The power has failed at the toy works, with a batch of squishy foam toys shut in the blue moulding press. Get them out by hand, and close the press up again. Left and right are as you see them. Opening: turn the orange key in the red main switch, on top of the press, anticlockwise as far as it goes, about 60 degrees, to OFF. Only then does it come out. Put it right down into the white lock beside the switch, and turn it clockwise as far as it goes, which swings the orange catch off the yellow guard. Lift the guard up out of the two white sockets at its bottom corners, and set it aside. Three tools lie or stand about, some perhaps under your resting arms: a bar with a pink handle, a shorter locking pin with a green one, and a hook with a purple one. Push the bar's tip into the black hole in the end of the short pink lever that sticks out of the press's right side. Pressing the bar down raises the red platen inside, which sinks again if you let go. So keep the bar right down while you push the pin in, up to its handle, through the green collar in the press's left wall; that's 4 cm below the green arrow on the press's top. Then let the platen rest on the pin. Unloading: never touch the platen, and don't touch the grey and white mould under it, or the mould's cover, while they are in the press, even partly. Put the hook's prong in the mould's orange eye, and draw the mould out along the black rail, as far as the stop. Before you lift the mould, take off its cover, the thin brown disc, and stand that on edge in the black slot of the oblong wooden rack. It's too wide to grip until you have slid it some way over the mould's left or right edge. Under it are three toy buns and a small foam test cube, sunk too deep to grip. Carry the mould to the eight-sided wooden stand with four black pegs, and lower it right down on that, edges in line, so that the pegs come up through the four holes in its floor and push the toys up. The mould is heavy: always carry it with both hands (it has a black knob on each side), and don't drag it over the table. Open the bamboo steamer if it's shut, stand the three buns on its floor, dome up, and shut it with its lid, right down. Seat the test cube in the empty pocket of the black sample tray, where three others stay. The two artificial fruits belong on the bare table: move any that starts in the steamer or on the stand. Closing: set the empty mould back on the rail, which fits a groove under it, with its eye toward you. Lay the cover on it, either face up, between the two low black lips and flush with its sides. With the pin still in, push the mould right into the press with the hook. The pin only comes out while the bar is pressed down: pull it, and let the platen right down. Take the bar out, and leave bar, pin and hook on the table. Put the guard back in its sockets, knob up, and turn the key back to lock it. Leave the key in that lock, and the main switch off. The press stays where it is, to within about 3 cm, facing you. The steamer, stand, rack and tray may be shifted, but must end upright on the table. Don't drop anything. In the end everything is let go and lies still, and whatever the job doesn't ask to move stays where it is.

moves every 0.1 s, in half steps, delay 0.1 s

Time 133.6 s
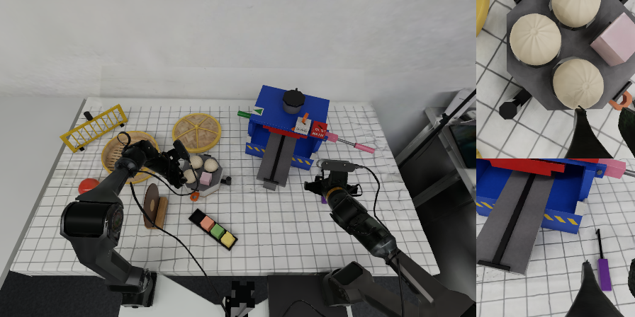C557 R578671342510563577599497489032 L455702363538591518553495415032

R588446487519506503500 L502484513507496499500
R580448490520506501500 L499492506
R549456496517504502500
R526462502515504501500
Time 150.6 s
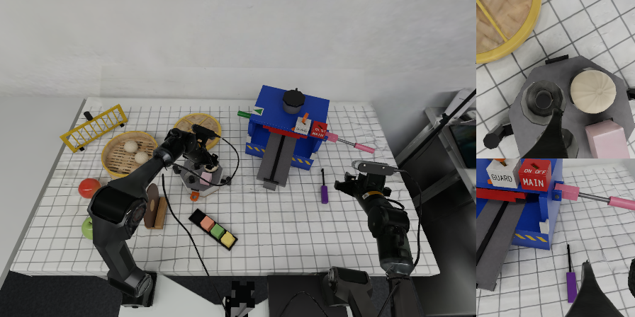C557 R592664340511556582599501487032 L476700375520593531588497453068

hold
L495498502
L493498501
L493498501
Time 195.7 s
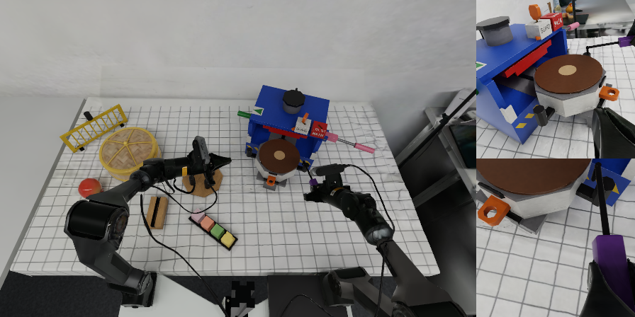C557 R571688344486577562597500523022 L497678362592523531531504405000

R498488512507502504490 L494482486490498486500
R499488511507502504490 L499474493500502491500
R499488511507502504490 L501474494504502493500
R500490509505502503490 L501474494504502493500
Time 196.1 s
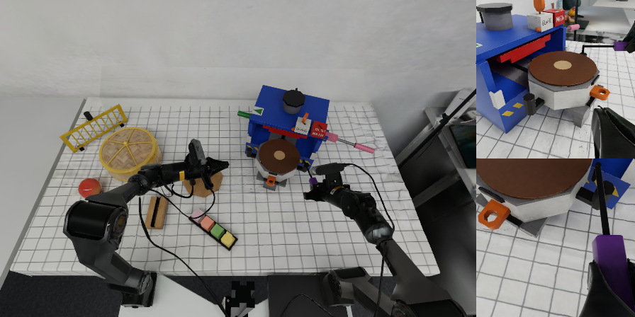C557 R571688344486576563598500522022 L496679361592522531532500405000

R499492506 L501474494504502493500
R501496503 L501478494503502495500
L499486497
L498494499
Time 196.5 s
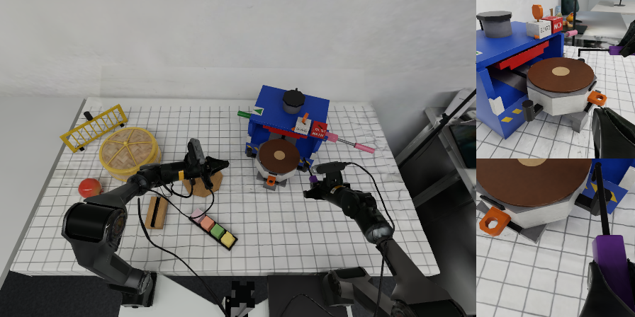C557 R571687345485575564598501521022 L496676361593519531531500405000

hold
hold
hold
R498512499
R497522501
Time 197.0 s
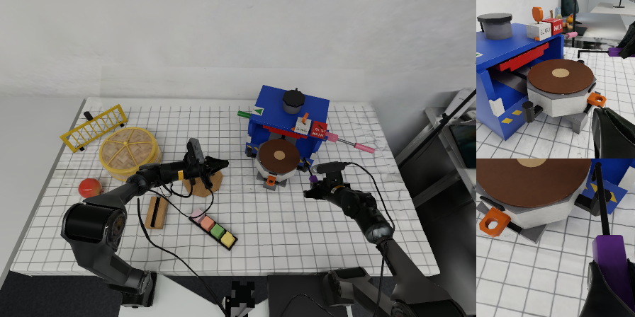C557 R571687345485575564598501521022 L496676361593519531531500405000

R493526501502500501490
R488528501
R484520501
R481514501
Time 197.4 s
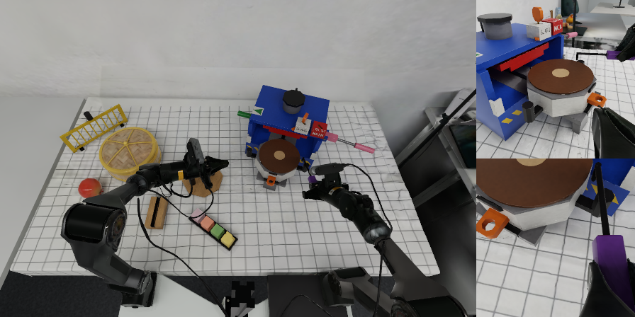C557 R570689346485574566598501521022 L496676361593519531531500405000

R487510500
R492510498
R496508498
R499506497
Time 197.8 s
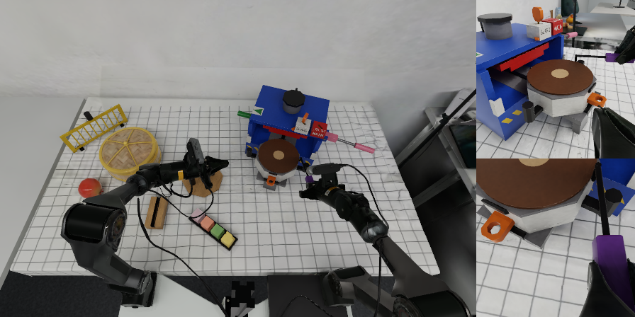C557 R568690347485574566598502520022 L496676361593519531531500405000

R499506497
R499506497
R499506497
R499506497
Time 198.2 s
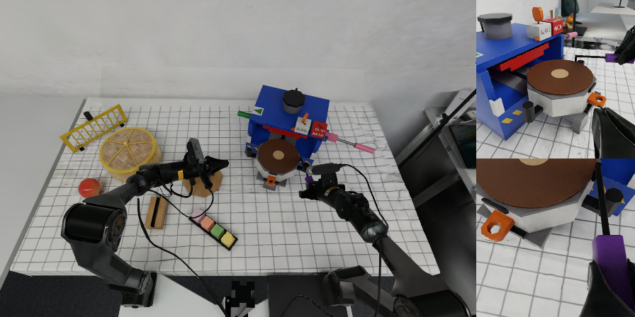C557 R568690347485574566598501521022 L496676361593519531531500405000

R499504497
R499504497
R499504497
R499504497
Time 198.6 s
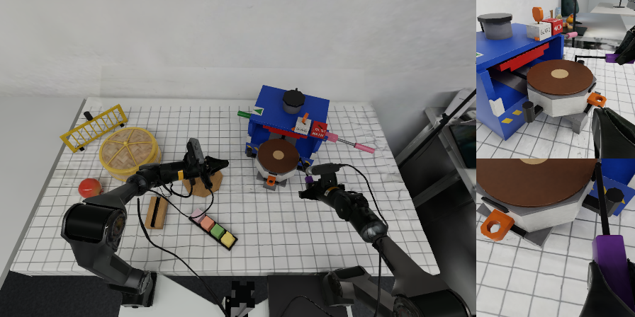C557 R568690347485574566598501521022 L496676361593519531531500405000

hold
hold
hold
hold
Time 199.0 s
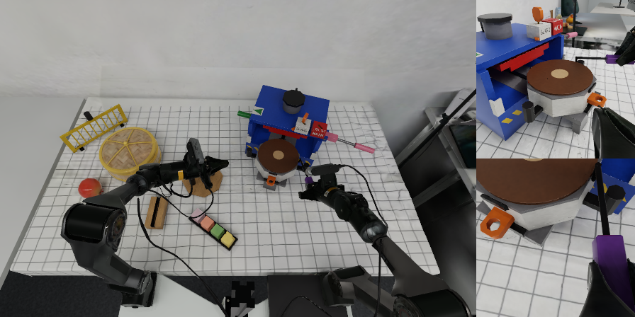C557 R568691346485574565598501521022 L496676361593519531531500405000

hold
R510482489
R522464480
R513466441
R494470411
R478484403
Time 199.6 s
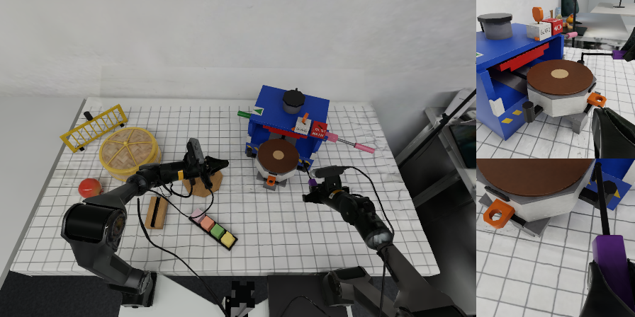C557 R569686339485574565597500523022 L496676361593519531531500405000

R475498406496504503490
R473502430497504501490
R473504448497506501490
R468504461500508500490
